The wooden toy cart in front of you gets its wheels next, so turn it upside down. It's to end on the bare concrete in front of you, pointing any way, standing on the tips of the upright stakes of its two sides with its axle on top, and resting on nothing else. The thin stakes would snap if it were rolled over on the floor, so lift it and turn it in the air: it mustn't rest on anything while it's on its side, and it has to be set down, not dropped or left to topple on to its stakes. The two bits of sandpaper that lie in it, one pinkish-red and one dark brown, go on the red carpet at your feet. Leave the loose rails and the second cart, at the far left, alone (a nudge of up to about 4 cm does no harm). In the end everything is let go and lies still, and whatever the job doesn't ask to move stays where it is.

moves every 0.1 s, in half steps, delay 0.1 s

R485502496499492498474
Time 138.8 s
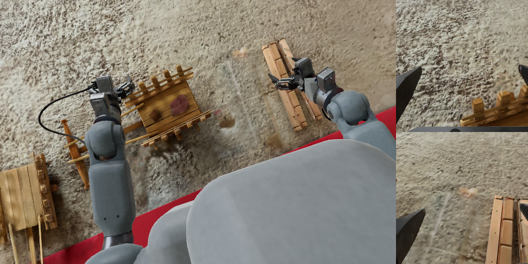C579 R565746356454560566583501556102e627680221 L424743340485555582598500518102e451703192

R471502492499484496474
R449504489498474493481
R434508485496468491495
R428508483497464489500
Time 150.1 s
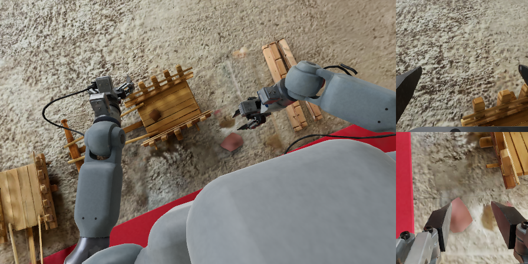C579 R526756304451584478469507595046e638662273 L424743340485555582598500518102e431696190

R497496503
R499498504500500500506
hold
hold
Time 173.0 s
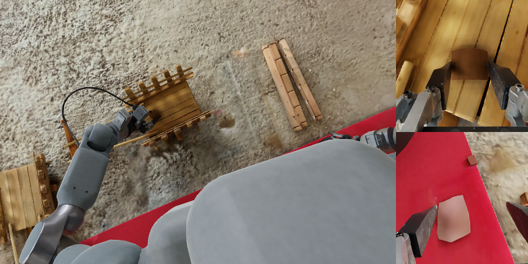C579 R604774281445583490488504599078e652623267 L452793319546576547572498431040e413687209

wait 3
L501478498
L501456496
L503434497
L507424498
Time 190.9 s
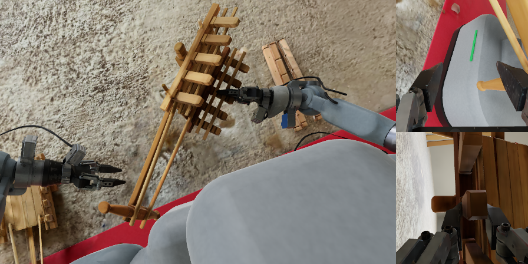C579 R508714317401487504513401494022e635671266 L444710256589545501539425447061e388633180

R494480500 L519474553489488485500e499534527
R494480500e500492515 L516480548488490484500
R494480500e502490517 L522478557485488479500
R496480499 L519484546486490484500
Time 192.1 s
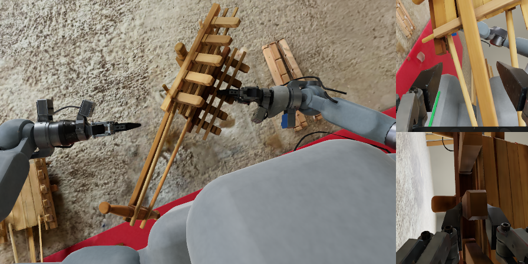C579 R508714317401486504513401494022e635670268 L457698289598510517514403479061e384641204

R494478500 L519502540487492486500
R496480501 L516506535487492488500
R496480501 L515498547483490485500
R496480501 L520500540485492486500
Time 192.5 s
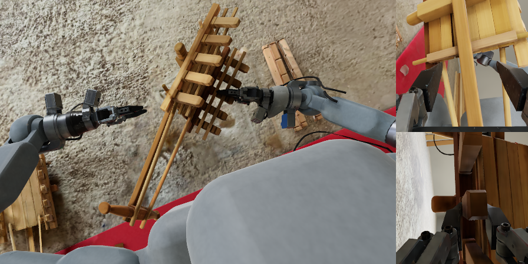C579 R508714317401486504513401494022e635669270 L461696300597500525502401490061e384640213

R496480501 L509504521491496494500
R494480500 L507506514493496496500
R496484501 L507502522493494494500
R496490499 L511502520492496492500
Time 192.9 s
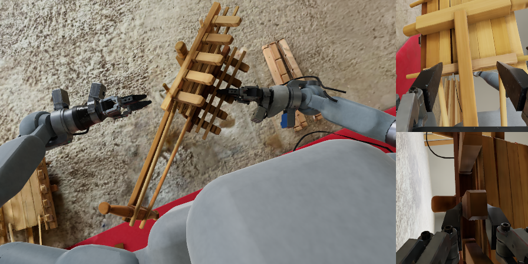C579 R508713317401485504515401493022e635669270 L464695306595495529496400496061e384640219

R496490499 L509504515493498494500e501492527
R498490501 L506504510495498497500e500488523
R498492501 L503502511495498497500
R498492499 L506502510495498497500
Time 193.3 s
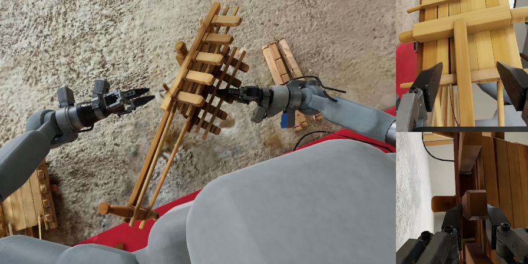C579 R508712317401485504515401493022e635669270 L465695309594492532491400499061e385639224

R498492499e502492509 L507502512495496497500
R498492499e501492511 L506502508495498497500
R496492499 L506502500e501490519
R496492499 L502504499e500488516
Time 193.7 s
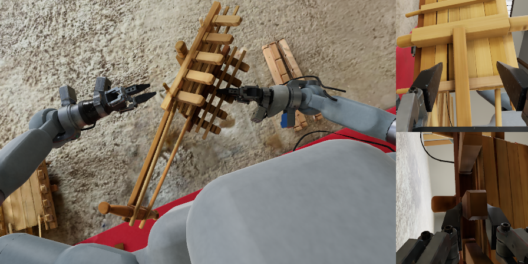C579 R508712317401485504515401493022e635668271 L466694312594490534489401502061e385640225

R498492499 L499504498
R498492499 L499504498
R496492499
R496492499
R498492499
R498492499
R496492499
R496492499
R498492499
R498492499 L527500509498500499500
R498492499 L551498519496500499500
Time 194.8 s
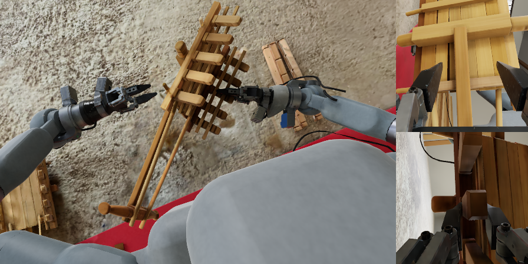C579 R508712317401485504515401493022e635668271 L467695312593491534489401503061e385639228

R496492499 L567494520495502497500
R496492499 L561492518495502497500
R498494499 L541496511e505488534
R498496499 L533496509e505482534
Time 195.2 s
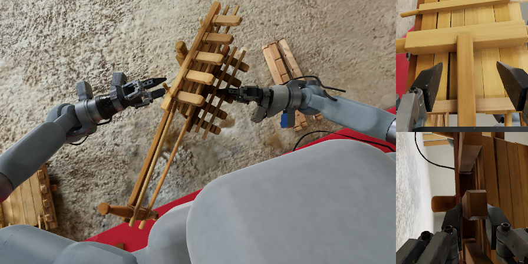C579 R508712317401485504515401493022e635668271 L478695316593490535487401506061e387640232

R498496499 L531498508
R498496499 L531498506
R498496501 L528498505498500499500
R498496501 L521498506e506484526
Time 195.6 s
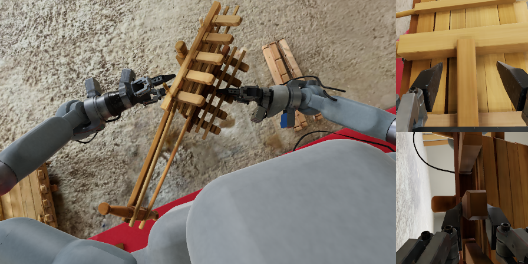C579 R508712317401484504515401493022e635668271 L483694318593490535487401507061e388638237

L518496503e506480531
L516496502
L516498502
L518498503
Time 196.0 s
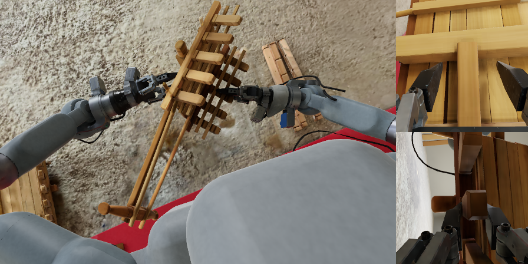C579 R507711317401484504516401493022e635668271 L486694319593490535487401507061e389635241

L516498502e507488522
L508498502500502500460e505486520
L504498499500502500460
L500500500500500500460
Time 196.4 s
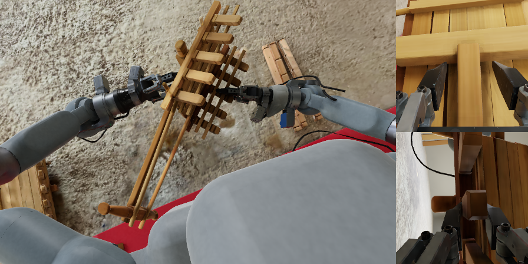C579 R507711317401484504516401493022e635668271 L489693320593490534487401507042e390634244

L501500498500500500468
L500500500500500500479
L500500500500500500479
L500500500500500500479
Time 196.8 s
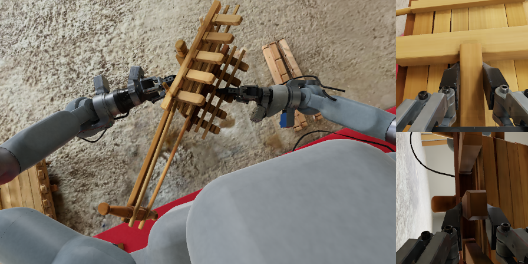C579 R507711317401483504516402493022e635668271 L489694320593490534487401507022e390634244

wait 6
R500500500501500498540
R500500500501500498540
R501502498500500500539
R502508499501500498519 L501490502
R502508499499500498506 L501490502
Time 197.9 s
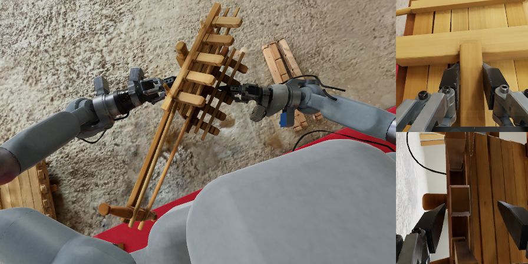C579 R507710317402483504517402493063e635668271 L488695319594492534488401508022e390634244

R501508498 L501492502
R501510496 L501492502
R503510497 L501492502
R503510497 L501492502
R520514495 L501492502
R538518496 L501492502
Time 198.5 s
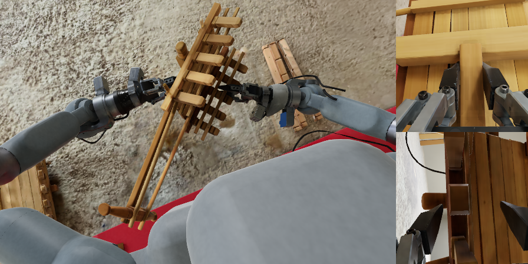C579 R508709317402482504518402493066e636668271 L488695319594492534488401508022e390634244

R559524495 L498498506501500502490
R570526493 L496506507504502507490e505480520
R559528495 L494510507504502507490e507478522
R559528495 L489518510505502512490
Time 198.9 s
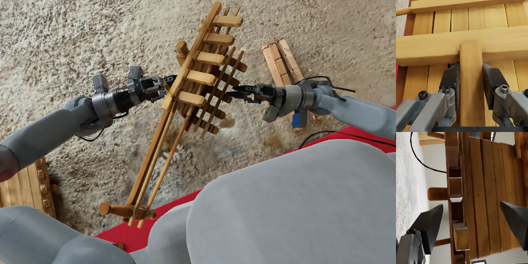C579 R519711317402482504518402493066e639664270 L488695320594493533490401506022e390633246

R567526490 L484528512508502519490
R560528493 L486526513506502516490
R560528493 L485530517510502519490
R568528493 L480540520511502528490e509476523
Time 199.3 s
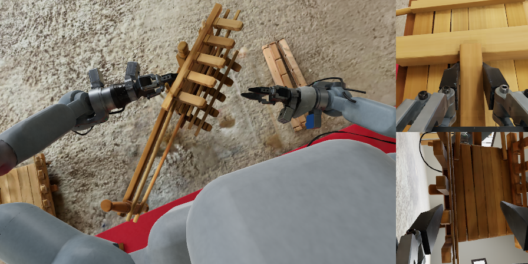C579 R530713317402482504518402493066e641661270 L486699322595500532500400501022e391630248

R562528493 L480536520510502523490e509474523
R531522494 L478536521512504526490
R508516494 L476548523514504533490
R502512492 L470552529518504536490
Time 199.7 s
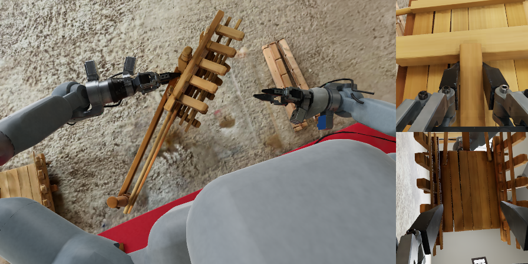C579 R539715317402482505517402493066e642659269 L483706326594515530518402492022e392626252

R502512492 L469550531518504534490
R502510492 L471550532518504534490
R502510492 L469548531520504536490
R502510492 L470548529520506536490
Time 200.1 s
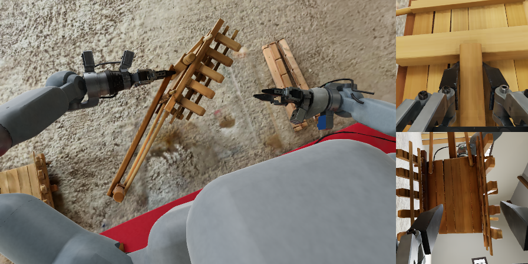C579 R539715317402483505517402493066e642659269 L477716332589534530541411478022e394623255

R502510492 L470548529518506534490
R502510492 L470550529518504534490
R501508496 L467550531520504534490e503500505
R501506498 L469548531521506532490e503504505
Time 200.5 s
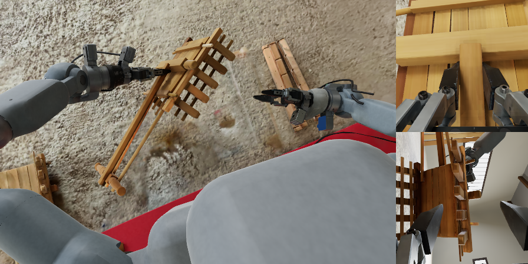C579 R539716316402483504517402493066e642659269 L471726337580550532560428465022e396621257

R502504499 L473544532521504530490
L471544534522504533490
L472546530522504533490
L474546528521504532490
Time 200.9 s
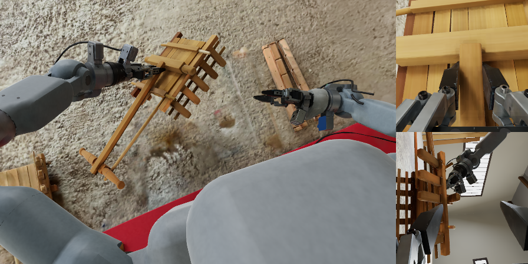C579 R539716316402483504517402493066e642659269 L466735344568562538572450452022e397621259

L472546528521506532490
L470546529523506531490
L469546531523504531490e508518508
L468550527523504531490e508524508
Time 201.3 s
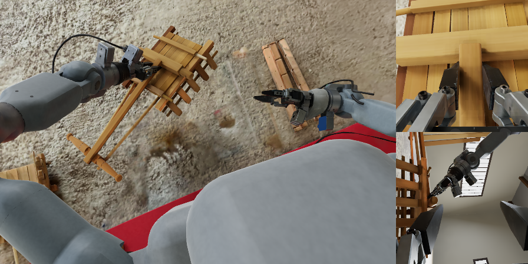C579 R539717316401483504516402494066e642659269 L461744350555569546578475443022e399621263

L472548530523502531490
L476554529522502528490
L478562521519504523490
L478556515514502518490
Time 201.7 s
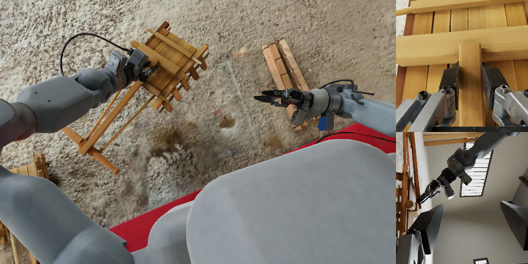C579 R539717316401484504516402494066e642659269 L457754355543571555579500439022e402626266

L478546513508500510490
L482536512505500505490e506536500
L485532509e505534497
L489526510
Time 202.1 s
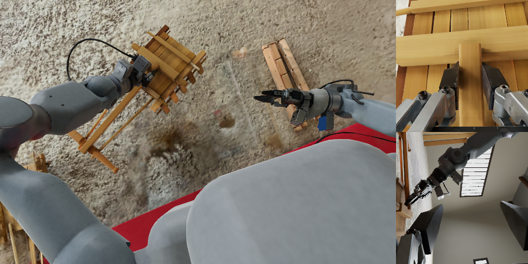C579 R539717316401484504516402494066e642659269 L455764355540571557578507438022e405633268

L489518512
Re500506492 L493514513
Re500506492 L491512512
R497498503 L491512510
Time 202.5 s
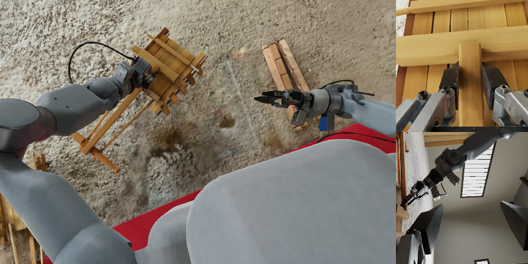C579 R540717315401484504516401494066e642659268 L455768356540572557578507438022e406637268

R497498503 L491512510
R497498503 L491510510
R497498503 L491504510
R497498503 L491500510
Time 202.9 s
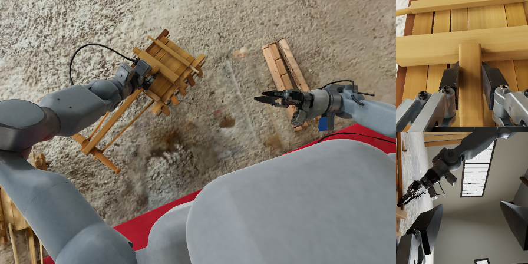C579 R539717316401484504516401494066e642660268 L454770356540572557578507438022e407639269

L493498511
L494496509
L494496509
L493496511
L493496511
L493496511
L493502511507498506490
L493508511510498509490
L498510501505500503490
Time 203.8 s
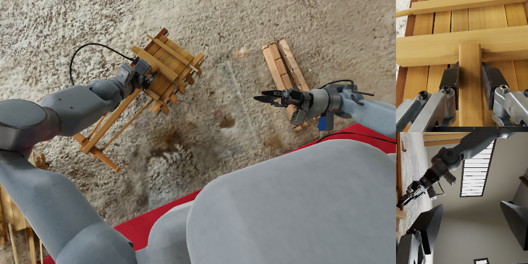C579 R539717316401484504516401494066e642660268 L454771357537571560579510439022e408640269

L500512494
L494510500
L490508506
L493510504
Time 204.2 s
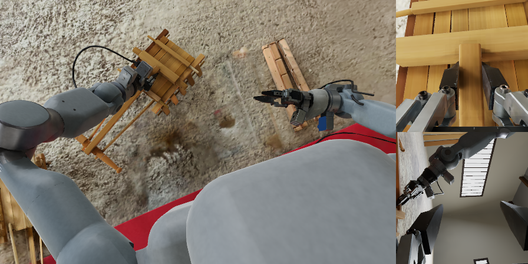C579 R539717316401484504516401494066e642660268 L454773356538570560578511439022e408641269

L495510503
L495510503
L493508504
L493508504
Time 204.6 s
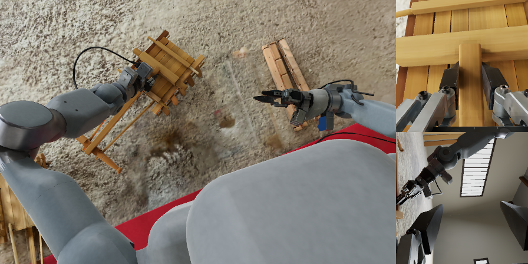C579 R539717316401484504516401494066e642660268 L454775356538571560578511439022e409643269

L493510504
L495510505
L495512503
L494514500
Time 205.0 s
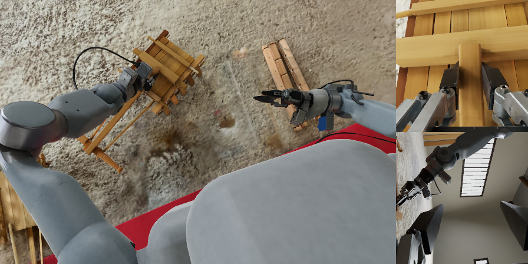C579 R539717316401484504516401494066e642660268 L454775357538570561578511439022e410644269

L500500500500500500490
L500500500
hold
L498504499
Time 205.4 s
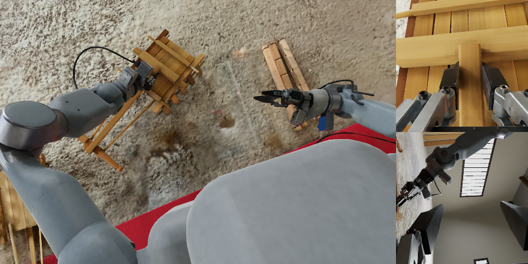C579 R539717316401484504516401494066e642660268 L455775358538569561578511439022e410644270

L498504499
L498504499500500500540
L498504499500500500540
L495504497499500502535
L493506496499500502516
L493508496
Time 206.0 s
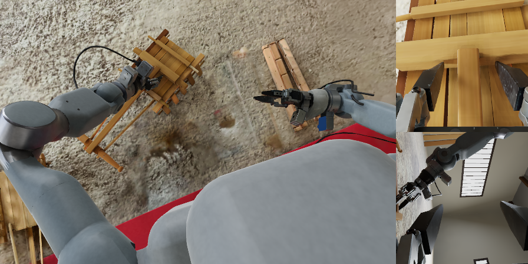C579 R539717316401484504516401494066e642660268 L455774358539569561578510438059e410644270

L491508496
L491508496
L491508496
L484492481
L475478469
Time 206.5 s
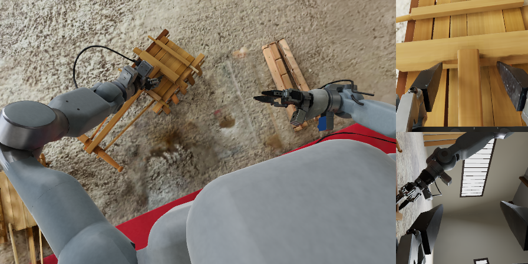C579 R539717316401484504516401494066e642660268 L455774358539569561578510438061e409643269

L462454449
L457440433
L457432429
L459432427e440440422
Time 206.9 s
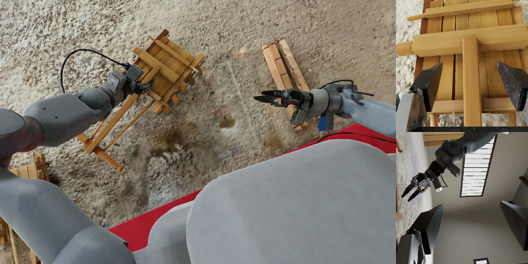C579 R539717316401484504516401494066e642660268 L448762349539569562578511439061e400633262

L475464452e462470447
L494494482
L504506493
L495508495
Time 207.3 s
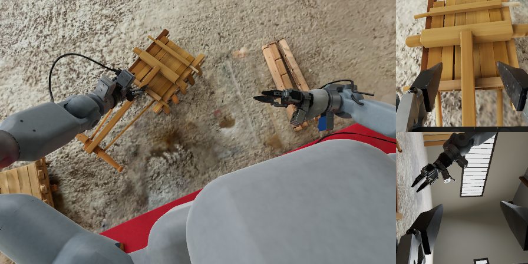C579 R539717316401484504516401494066e642660268 L445755342539569561578510438061e393626254

L493508494
L493508494
L493508494
L493508494
L493508494
L495506495
L497504497
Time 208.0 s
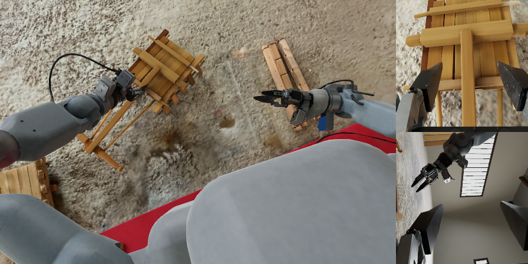C579 R539717316401484504516401494066e642660268 L444755342539569561578510438061e393626254

L497504497
L497504497
L497504497
L499504498
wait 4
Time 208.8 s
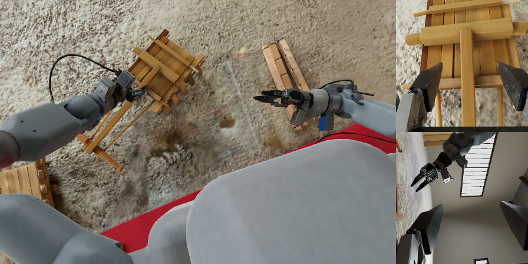C579 R539717316401484504516401494066e642660268 L444756342539569561578511439061e393626254

hold
hold
hold
hold
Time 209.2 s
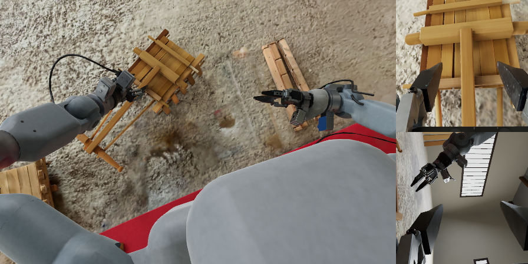C579 R539717316401484504516401494066e642660268 L444756342539569561578511439061e393626254

hold
hold
hold
hold
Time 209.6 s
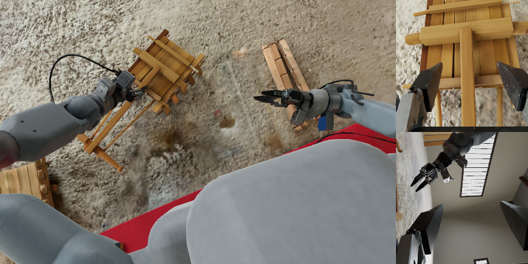C579 R539717316401484504516401494066e642660268 L444756342539569561578511439061e393626254

done
